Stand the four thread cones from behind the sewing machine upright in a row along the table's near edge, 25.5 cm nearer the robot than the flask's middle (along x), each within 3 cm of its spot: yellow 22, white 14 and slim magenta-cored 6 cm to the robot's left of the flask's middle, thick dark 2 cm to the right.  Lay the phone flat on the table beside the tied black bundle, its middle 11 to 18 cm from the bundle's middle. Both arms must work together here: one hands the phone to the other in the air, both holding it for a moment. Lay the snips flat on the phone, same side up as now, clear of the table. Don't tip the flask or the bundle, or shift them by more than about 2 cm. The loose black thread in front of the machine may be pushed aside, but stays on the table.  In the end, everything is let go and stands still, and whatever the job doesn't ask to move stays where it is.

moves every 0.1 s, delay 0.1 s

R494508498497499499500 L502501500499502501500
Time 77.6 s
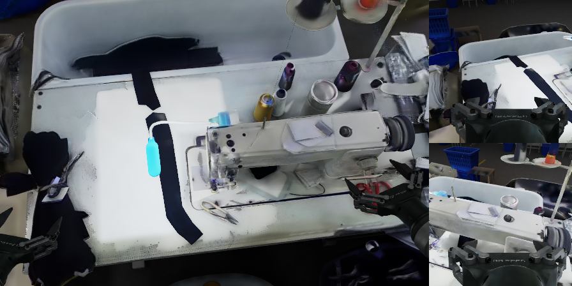C569 R580709317471557577593498537103e592670171 L414711294514560579598499483102e424660148

R487517496494497498500 L504503500498504501500
R480523495492495497500e524492508 L508505499497507502500
R477526494491495496500e529492511 L509507498496509502500e467481504
R478524493492495496500 L511508497496510502500e462477505
R480520494493495497500 L510509497496510503500
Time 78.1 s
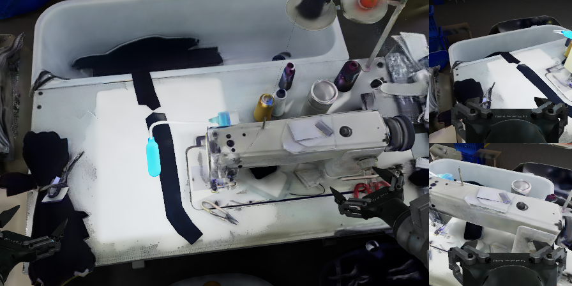C569 R572720314470568567590498543103e602668176 L418713294522564574595501470102e415656150

R483518497494496498500 L510509497496509503500
R484518498495496498500e549476523 L510508498495509503500
R486521495494496497500 L510508497495509502500e466480514
R486522494494496497500 L510507498496510502500e464477516
R485522496496497498500 L508509497496509503500
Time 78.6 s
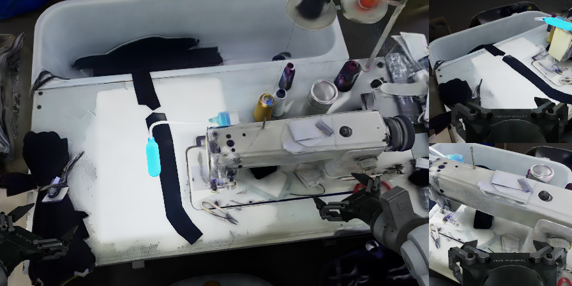C569 R565728313469575559588499548103e616662184 L423716293530569565590503456102e401649155

R486521498497497498500 L508508498496509503500
R486521500497498499500e519498524 L510508497496509502500e472484520
R486521502e518499526 L509507498496509502500e471481522
R486522503 L508507498496509503500
R486523503500499501500 L508507499496509503500
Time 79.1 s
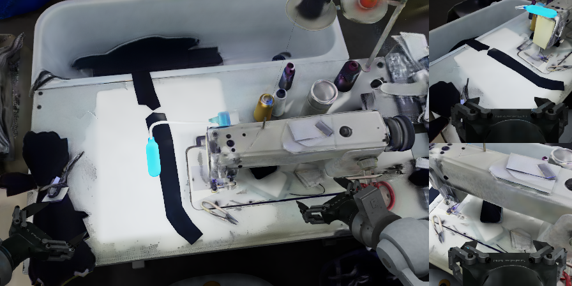C569 R558739313469578555586499551103e625662195 L428719292537575555581503442102e387641164

R487523506502500502500e506506517 L509507498496509502500
R488523507502501502500e506505518 L508507499496508502500e477484526
R487526508503500502500 L507507499496508503500e477481528
R486526512505501503500 L507507498496509503500
R484528514506502503500 L508506498497508502500
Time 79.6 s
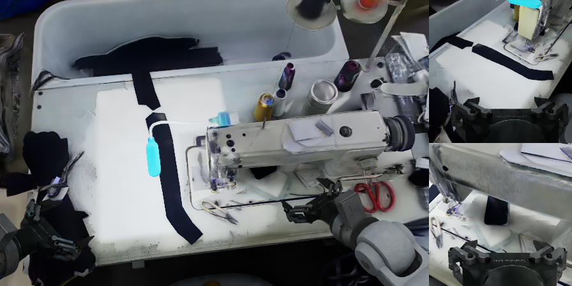C569 R551750317466574558586499551103e625667202 L432722292541580544571502430102e376635176

R482527516506502504500e485524510 L508507498496508502500
R488518510503501503500e493514509 L505504499497505502500e488487521
R490513512503501501500 L503503500499504501500e490486517
R487508517505501502500 L503504499499504501500
R485509516505502503500 L502503499498503501500
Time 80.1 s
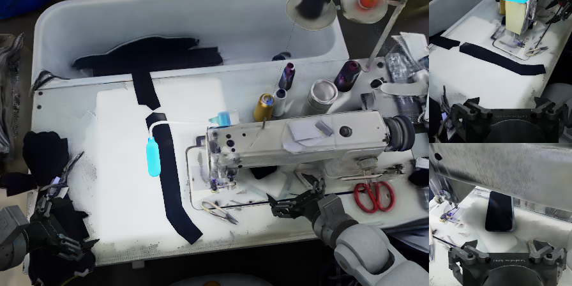C569 R543759324464566566587500548103e619676205 L436724291543583535562500422102e370630187

R489508513504501502500 L502502500498503501500
R493505507 L501502500
R495503507502501501495 L500501500
R493502507502501501495 L501501499499501501500e497492507
R493502506502501501500 L502501500e496491509
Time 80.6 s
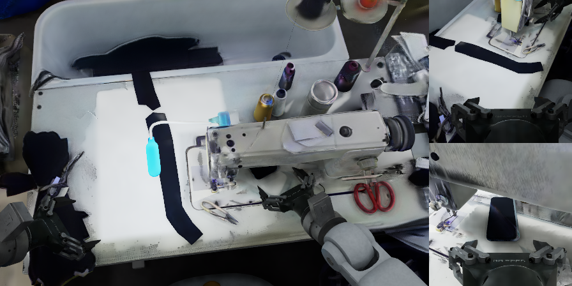C569 R539762328463562569588499547101e614682207 L436725291543584532560500420102e368628190

R495501506
R496502506501500501500 L501501499500501500500
R497501506 L501501499
R496501505501500501500 L501501500500502500500
R495501504502501501500 L501501500e497493508
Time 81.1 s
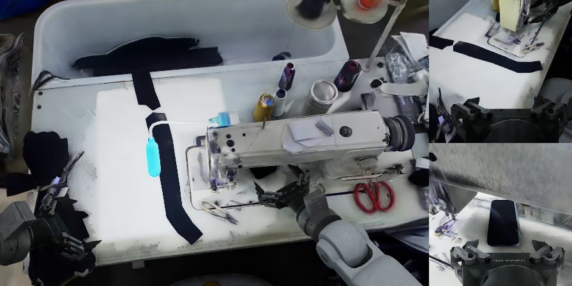C569 R537762331463560571588500547099e612684208 L437725291543584531559500419102e367626193

R497501502 Le498494506
hold
hold
hold
hold
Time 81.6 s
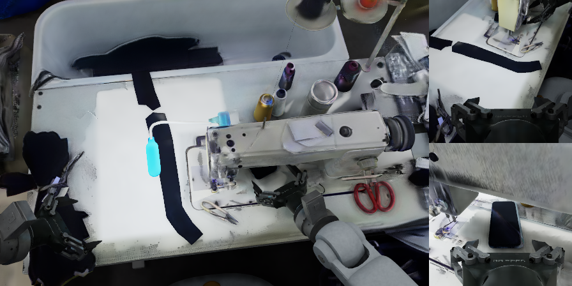C569 R536763332463559572589500546099e611685208 L437726291544585531558500419102e366625194

hold
hold
hold
R499502502500500500494
R498503504500500500494
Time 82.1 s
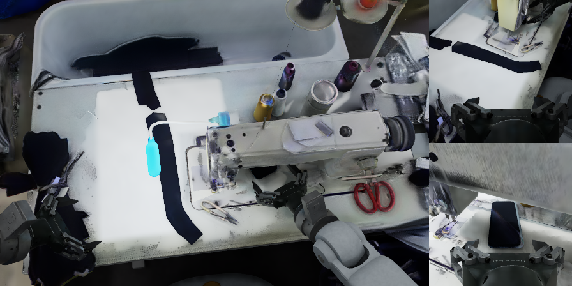C569 R536763332463559572589500546098e611685208 L437726291544585531558500418102e366625194

R497504505
R497504504
R497505503
R497505503
R496505503
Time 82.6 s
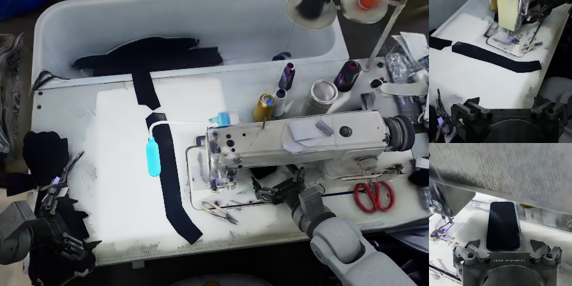C569 R535765334463559572589499546093e609687210 L437726291544585531558500418102e366625194

R496505503
R496505503
R497504503
R497504502
R497505502
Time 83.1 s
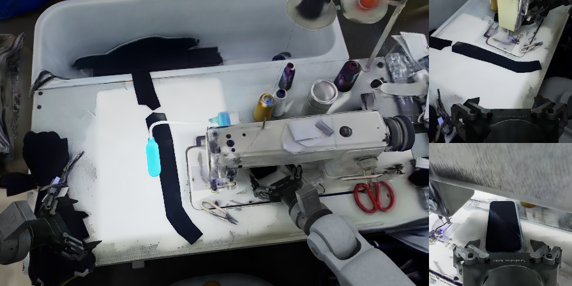C569 R534766336463559572589499546093e608689212 L437726291544585531558500418102e366625194

R497506502
R498504501
R498505500
R498506499
R498505499
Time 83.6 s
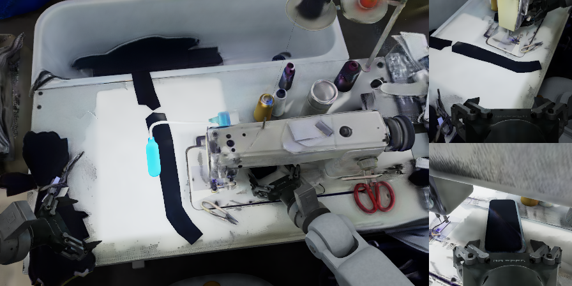C569 R534769337463559572589499546093e607690213 L437726291544585531558500418102e366625194

R499505499
R499507498
R500500500500500500500
R500500500
hold
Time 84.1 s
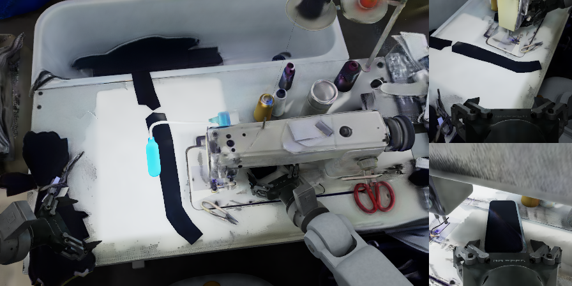C569 R533769338463558573589499546093e606691213 L437726291544585531558500418102e366625194

hold
R500499499500500500491
R500497499500500500491
R500498499500500500460
R501499499500500500464
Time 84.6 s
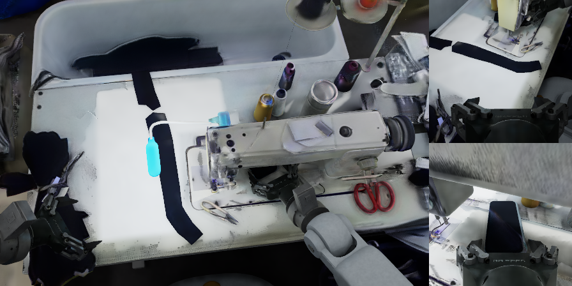C569 R533768338463558573589499546082e606690213 L437726291544585531558500418102e366625194

R501500499500500500475
R501500499500500500478
R501500499500500500478
R501500499500500500478
R503494495
R505487491
R503488495
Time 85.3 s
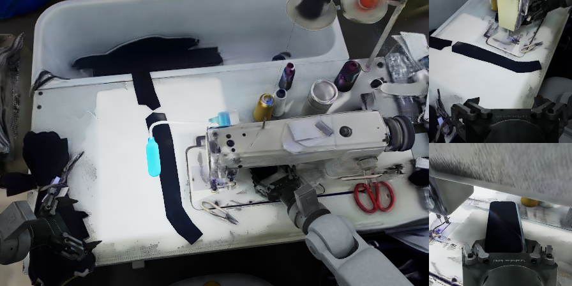C569 R534767336463558573589499546074e607690212 L437726291544585531558500418102e366625194

R499493500
R499497501
R499498501
R499498501
R499498501
R499498501
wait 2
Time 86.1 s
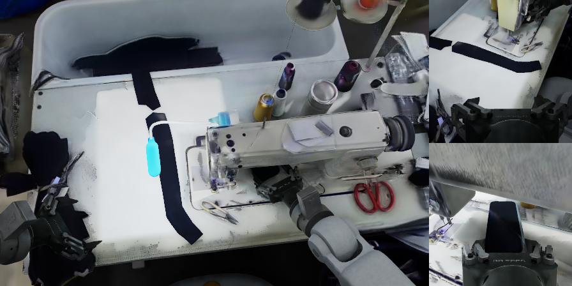C569 R534765336463558573589499546074e609687210 L437726291544585531558500418102e366625195

hold
R503499489500497500490 L504502500499504501500
R506498476500493500490 L508504499499507502500
R509499465499491499490 L510506499499510503500
R510499463499490499490 L511507498498511503500
R508498465499491500490 L511506498498510503500
R507498464499490500490 L510506498499510503500
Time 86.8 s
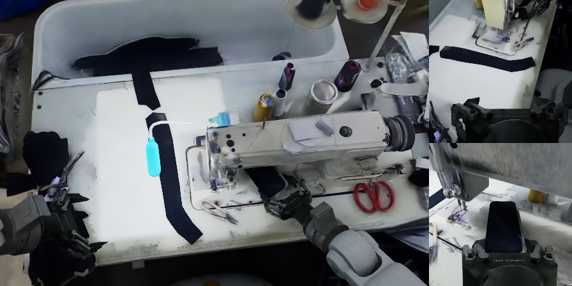C569 R538764323454558568583499556074e618678207 L441728291544587523546500411102e363623206

R503497462499489500490 L510507497499510502500
R502498462499489499490e516475492 L510507498498510502500
R493496464499488499490e512480494 L509507498498509503500
R486494465499487500490 L509507498499509503500
R483493467500487500490 L509507497499509503500
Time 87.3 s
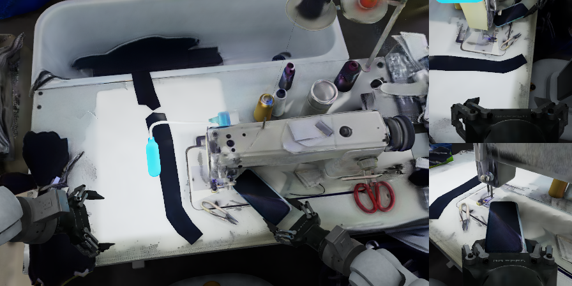C569 R537762306443559557570500571074e626667204 L447730291543589514530501404102e362620220

R477494471500488500490 L509507498499508503500
R470493475499488500490 L510507497499508502500
R467492479499488500490 L509507497499508503500
R478493488500492500490 L505505498499505502500
R477494490500493501490 L506505499499505502500
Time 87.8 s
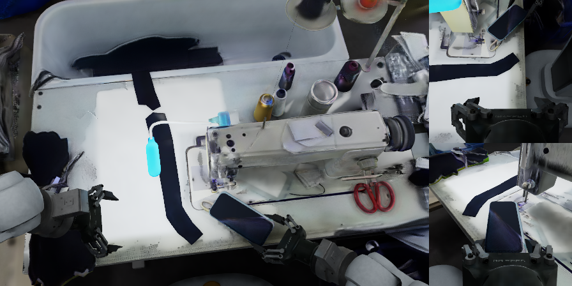C569 R525758294433559544555499584074e629664207 L452733290541591507516500401102e363618234

R471495489500491500490 L508507499500506502500
R463493488500490501490 L511507499500507503500
R461491491500490501490e487521505 L511508498500507503500e509493532
R462492493500490501490e485523506 L512508498500508503500e511492535
R466492497500492501490 L509508498499507503500
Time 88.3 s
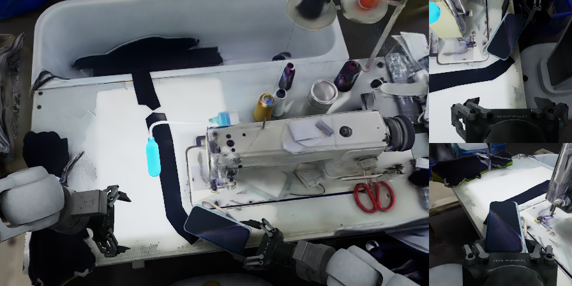C569 R510756288426559533540499591074e626671210 L457737289538593502504500400102e366616247

R466494498500493500490 L511508499500507503500
R463493499500492500490 L512510499500507503500
R468493499500493501490 L511507498500506502500
R473494501500494501490 L508507500500505502500e514492526
R475497499500494500490 L508507499500505503500e516490527
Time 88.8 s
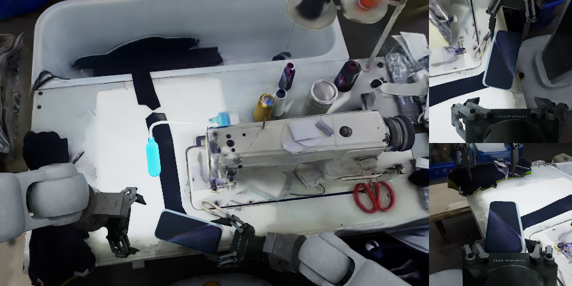C569 R495753288423559523529499596074e619681216 L463741289534594497492500400102e371615261

R476497499500495501490 L506505500500504503500
R481498499499496501490 L505504500500503502500
R487500499 L503504500
R489500500500498500490 L503503500500502501500e510491514
R490500498500497500490 L502503500500502501500e512489515
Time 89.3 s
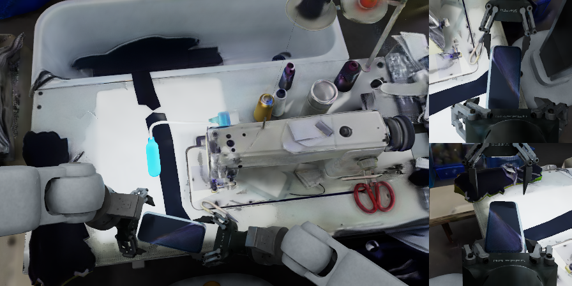C569 R485751288421559518522500598074e614686221 L466743288531595495486499401102e377613270

R491500498 L501502501
R493500499 L501502500500502501500
R493500498499498500490 L502502500
R493500499 L502502499
R494500500 L501502499500501501500e511491511
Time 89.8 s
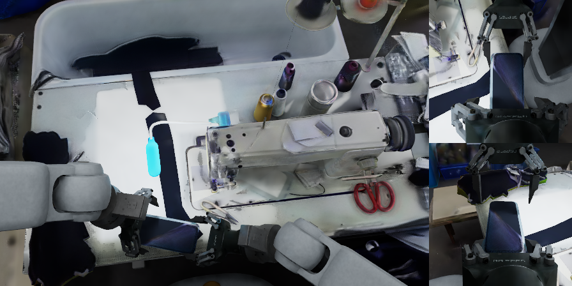C569 R482751288420558516519500598074e612689223 L468744288530595494483499401102e380611275

R494501498500499500490 L501501500e512489513
R497501498
R498501498
R499501498
R499501498
